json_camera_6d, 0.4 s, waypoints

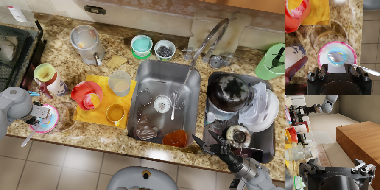R 212 141 769, -76 -64 -7, 34 -32 -88, 101. L -461 95 938, -18 22 96, -20 95 -25, 47. Camera 1265, 0 -33 -94
{"right": {"position": [0.212, 0.141, 0.769], "rotation": [-0.547, 0.698, -0.462, 0.343, -0.317, -0.884], "gripper": 0.101}, "left": {"position": [-0.461, 0.095, 0.938], "rotation": [0.962, 0.241, 0.126, -0.203, 0.946, -0.253], "gripper": 0.047}}

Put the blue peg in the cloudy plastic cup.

{"right": {"position": [0.211, 0.141, 0.769], "rotation": [-0.546, 0.699, -0.463, 0.343, -0.317, -0.884], "gripper": 0.102}, "left": {"position": [-0.481, 0.111, 0.944], "rotation": [0.971, 0.190, 0.144, -0.142, 0.946, -0.291], "gripper": 0.048}}
